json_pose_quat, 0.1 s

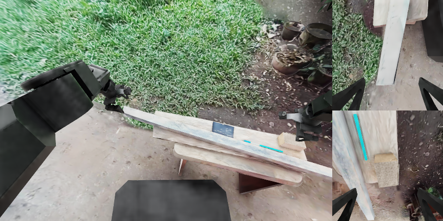R 470 -559 133, -7 -18 -98, 93 -36 0, 94. L 621 232 118, -5 -42 -91, -99 15 -1, 83. Base. Camera 218 26 740, 51 0 -86, -1 -100 0
{"right": {"position": [0.470, -0.559, 0.133], "rotation": [0.055, 0.819, 0.565, -0.083], "gripper": 0.094}, "left": {"position": [0.621, 0.232, 0.118], "rotation": [0.160, 0.636, -0.741, 0.144], "gripper": 0.083}, "base": [0.000, 0.000, 0.000]}

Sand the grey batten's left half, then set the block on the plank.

{"right": {"position": [0.470, -0.559, 0.129], "rotation": [0.052, 0.816, 0.570, -0.084]}, "left": {"position": [0.619, 0.233, 0.113], "rotation": [0.161, 0.627, -0.750, 0.134]}}
